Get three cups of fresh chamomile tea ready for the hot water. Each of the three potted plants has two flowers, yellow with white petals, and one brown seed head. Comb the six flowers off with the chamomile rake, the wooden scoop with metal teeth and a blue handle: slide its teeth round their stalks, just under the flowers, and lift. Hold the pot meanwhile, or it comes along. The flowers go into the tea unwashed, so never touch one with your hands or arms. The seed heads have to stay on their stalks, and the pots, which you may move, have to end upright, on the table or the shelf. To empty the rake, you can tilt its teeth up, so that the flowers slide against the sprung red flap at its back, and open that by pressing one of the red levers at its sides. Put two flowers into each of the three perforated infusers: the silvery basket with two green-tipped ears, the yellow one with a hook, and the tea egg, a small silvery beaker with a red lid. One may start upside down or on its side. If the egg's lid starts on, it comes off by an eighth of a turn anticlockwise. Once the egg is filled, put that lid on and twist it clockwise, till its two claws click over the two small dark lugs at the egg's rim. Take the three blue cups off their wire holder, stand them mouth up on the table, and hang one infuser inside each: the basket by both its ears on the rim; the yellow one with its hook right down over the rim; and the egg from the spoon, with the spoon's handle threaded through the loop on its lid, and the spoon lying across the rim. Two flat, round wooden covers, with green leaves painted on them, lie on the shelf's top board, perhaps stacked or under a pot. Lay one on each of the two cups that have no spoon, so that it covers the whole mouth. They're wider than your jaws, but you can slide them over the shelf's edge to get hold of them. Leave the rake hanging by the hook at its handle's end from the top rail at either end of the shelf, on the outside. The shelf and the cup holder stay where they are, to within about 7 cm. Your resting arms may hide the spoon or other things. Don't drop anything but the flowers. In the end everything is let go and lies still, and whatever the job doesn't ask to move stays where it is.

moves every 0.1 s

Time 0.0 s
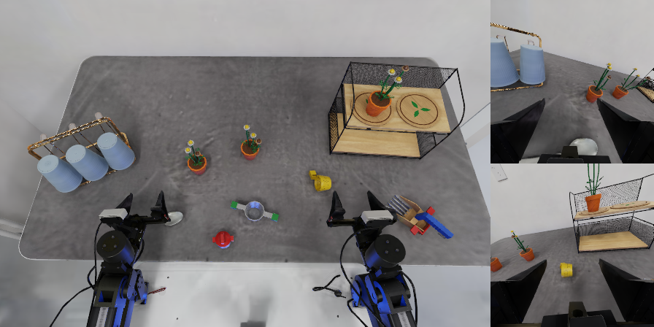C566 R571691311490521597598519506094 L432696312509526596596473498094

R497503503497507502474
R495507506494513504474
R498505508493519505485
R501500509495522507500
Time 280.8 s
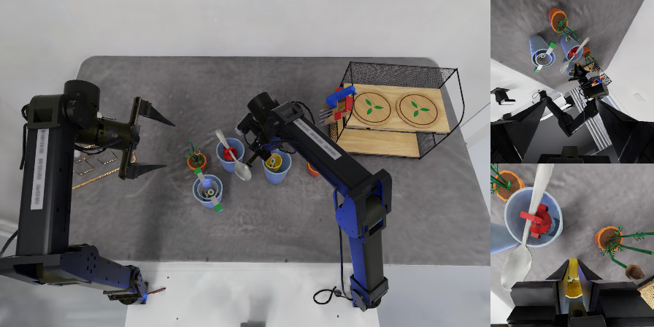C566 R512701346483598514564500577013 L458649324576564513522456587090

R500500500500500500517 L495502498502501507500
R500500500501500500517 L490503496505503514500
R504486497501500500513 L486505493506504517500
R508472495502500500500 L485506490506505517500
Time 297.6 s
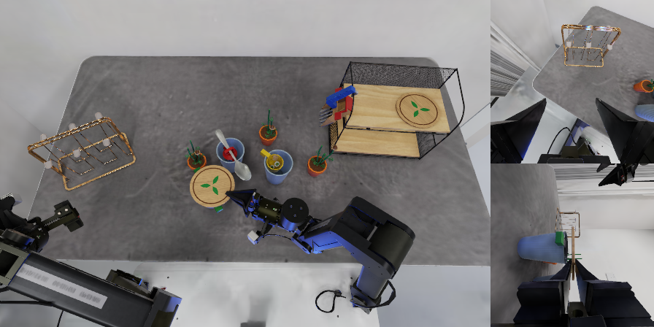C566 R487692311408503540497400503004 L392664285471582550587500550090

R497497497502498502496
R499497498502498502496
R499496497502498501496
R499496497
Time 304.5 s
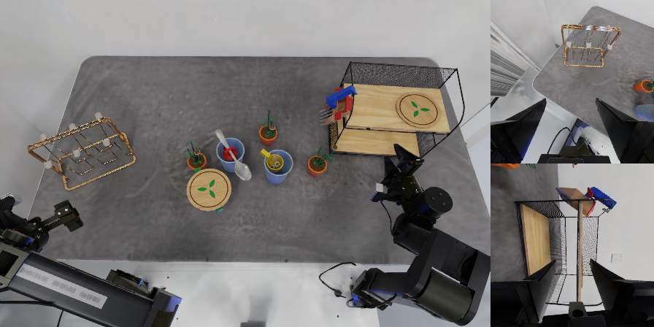C566 R603686340489511599501401511059 L392664285471582550587500550090

R535496510500509498500
R525497506500507498500
R520498505500505499500
R519498505500505499500
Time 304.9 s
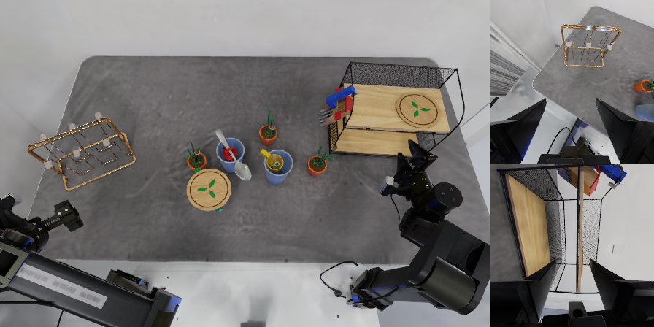C566 R613686343498511599502401511059 L392664285471582550587500550090

R519497506500505499500
R516497505500504499500
R513497504500503499500
R510498503500503499500
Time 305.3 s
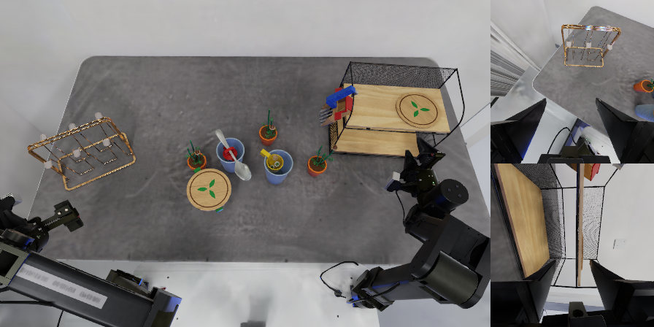C566 R618686344503512599502401512059 L392664285471582550587500550090

R509498502500503499500
R509498502
R510497503501502498500
R509497503
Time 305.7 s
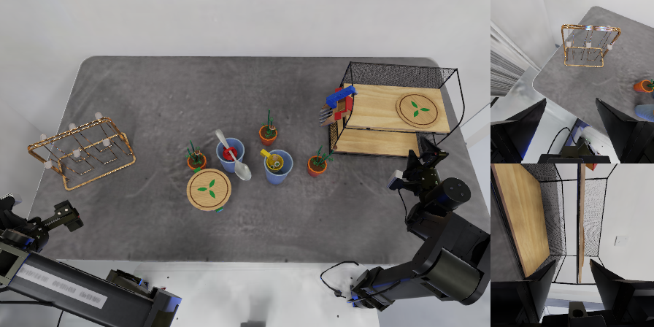C566 R621686345506512599502401512059 L392664285471582550587500550090

R506496502
R503496501
R501496501
R501496501
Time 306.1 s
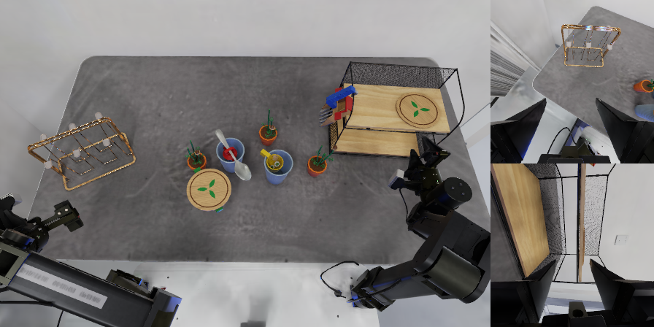C566 R622686345507512599502401512059 L392664285471582550587500550090

R501496501
R501496501
R501497500
R501498500
hold
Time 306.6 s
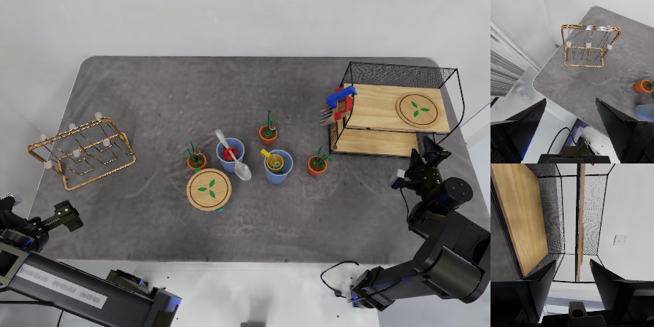C566 R622686345507511599501401511059 L392664285471582550587500550090

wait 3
R501500513
R502500525
R504501532
R504502533
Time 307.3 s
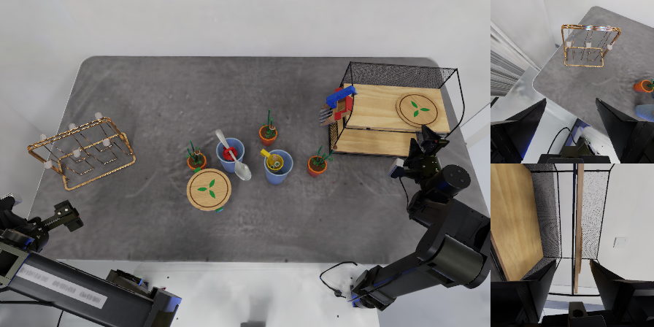C566 R623685355506510599499401510059 L392664285471582550587500550090

R504503532
R504504532498502502500
R503509522498502502500
R502514511
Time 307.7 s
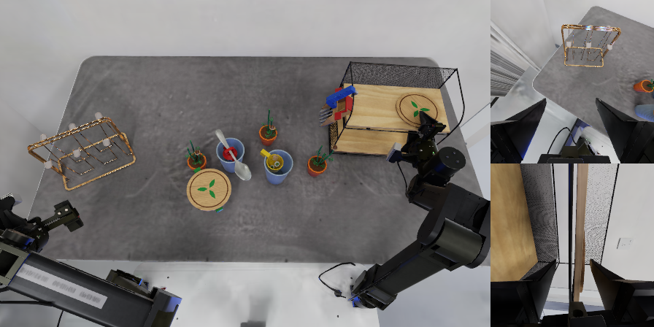C566 R624686365507511599500401511059 L392664285471582550587500550090

R501516504
R500512502
R499507501
R499507500
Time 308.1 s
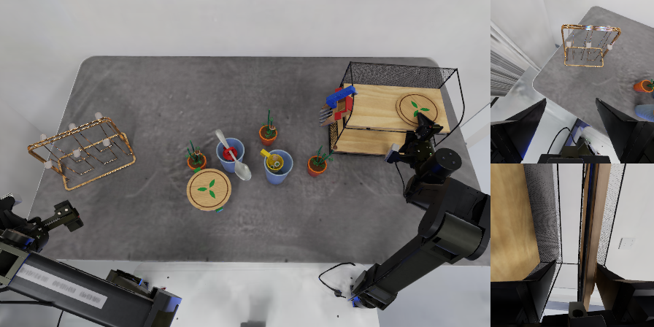C566 R625688366507510599499401510059 L392664285471582550587500550090

R499507493
R498507486
R498508481
R498507480
